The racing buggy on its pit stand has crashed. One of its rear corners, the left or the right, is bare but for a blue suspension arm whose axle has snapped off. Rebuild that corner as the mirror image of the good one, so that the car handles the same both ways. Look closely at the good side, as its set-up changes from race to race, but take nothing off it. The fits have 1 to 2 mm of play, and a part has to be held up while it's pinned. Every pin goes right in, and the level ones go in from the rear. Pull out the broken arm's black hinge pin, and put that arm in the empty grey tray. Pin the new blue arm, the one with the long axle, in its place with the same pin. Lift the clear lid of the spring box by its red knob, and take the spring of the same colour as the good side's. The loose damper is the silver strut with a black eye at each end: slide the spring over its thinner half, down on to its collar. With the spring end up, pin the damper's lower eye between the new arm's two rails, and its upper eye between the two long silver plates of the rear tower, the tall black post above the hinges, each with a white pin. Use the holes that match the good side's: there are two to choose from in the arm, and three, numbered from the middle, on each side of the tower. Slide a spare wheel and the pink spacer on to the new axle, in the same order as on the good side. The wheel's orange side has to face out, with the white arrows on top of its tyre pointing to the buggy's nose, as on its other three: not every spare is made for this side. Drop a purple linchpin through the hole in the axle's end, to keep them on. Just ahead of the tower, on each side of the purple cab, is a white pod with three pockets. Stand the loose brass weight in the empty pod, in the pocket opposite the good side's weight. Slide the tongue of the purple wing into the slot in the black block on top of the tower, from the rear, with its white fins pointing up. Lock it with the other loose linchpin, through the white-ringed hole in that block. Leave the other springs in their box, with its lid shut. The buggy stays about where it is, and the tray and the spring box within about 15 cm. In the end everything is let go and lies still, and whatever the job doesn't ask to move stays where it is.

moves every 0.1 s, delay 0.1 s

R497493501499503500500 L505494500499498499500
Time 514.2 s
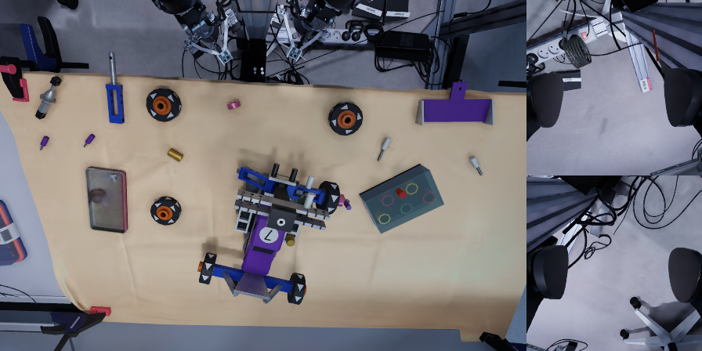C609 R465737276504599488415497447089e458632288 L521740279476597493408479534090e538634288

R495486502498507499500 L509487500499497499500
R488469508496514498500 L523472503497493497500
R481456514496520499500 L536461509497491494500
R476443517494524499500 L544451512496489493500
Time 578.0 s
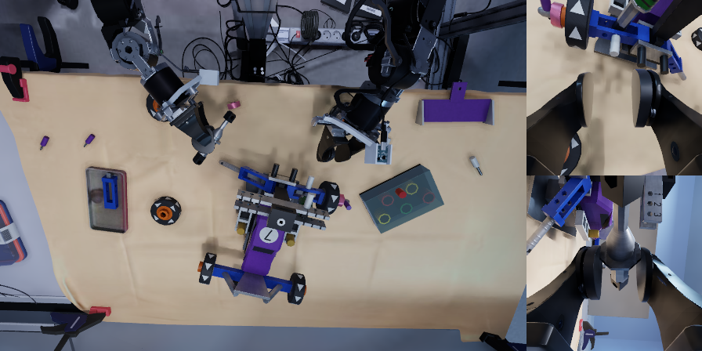C609 R475635215559496419505400509029e438622311 L532641208466543417410460516032e565626302

L560515472487470483500
L560513470487471482500
L560509468486471481500
L550507471489475484500
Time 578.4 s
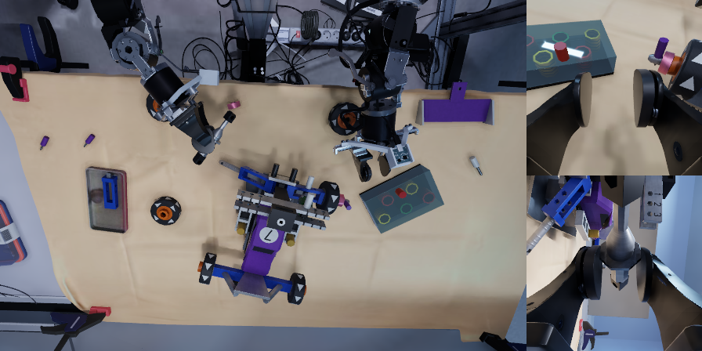C609 R475635215559496419505400509029e438622311 L562646195521524405404488476035e555630298

L541505475491479487500
L527502481494486491500
L517501487497491495500
L507500493498496498500
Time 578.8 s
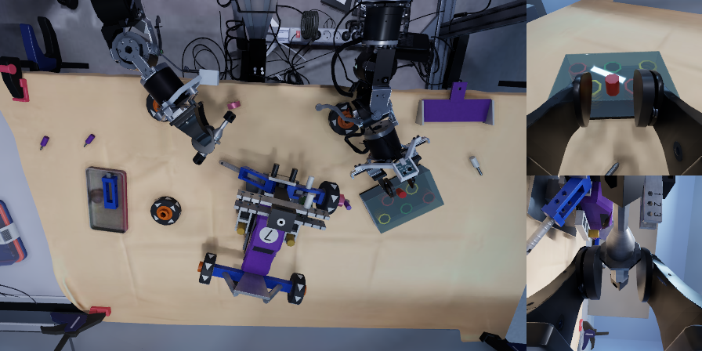C609 R475635215559496419505400509029e438622311 L577648187547509412412500452035e549634287

L502500497e492501495
Le493501498
hold
hold
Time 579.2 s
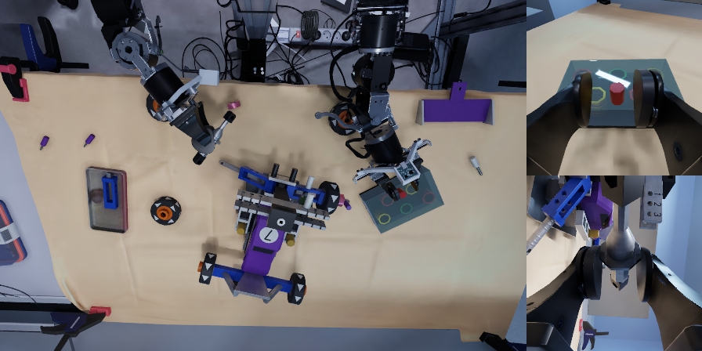C609 R475635215559496419505400509029e438622311 L579648186550507414414500450035e547634285

hold
hold
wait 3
L501505498500500500493
L501511497500501500493
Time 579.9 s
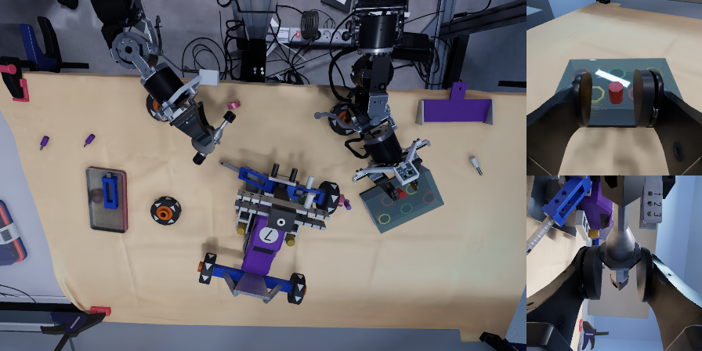C609 R475635215559496419505401509029e438622311 L579648186550507414413500450034e546634284

L503514494501501500495
L505514492
L507507491
L507501490
